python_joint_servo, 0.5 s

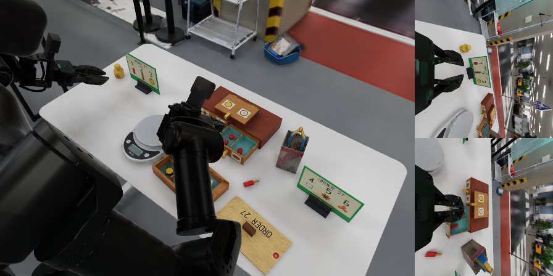R joints -23 -28 40 -112 -70 38 -64, 526 -91 108, 77 1 -64, 1 -100 0, 0. L joints 34 49 17 -114 44 17 -11, 445 383 106, 84 -27 -47, -31 -95 0, 29. Camera 5 -475 805, 50 41 -76, 64 -77 0
right.servo_j([-0.394, -0.486, 0.705, -1.952, -1.228, 0.660, -1.110])
right.gripper.move(0.000)
left.servo_j([0.597, 0.857, 0.305, -1.983, 0.774, 0.294, -0.194])
left.gripper.move(0.029)

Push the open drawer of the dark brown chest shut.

right.servo_j([-0.138, -0.664, 0.707, -2.070, -1.141, 0.507, -1.022])
left.gripper.move(0.030)
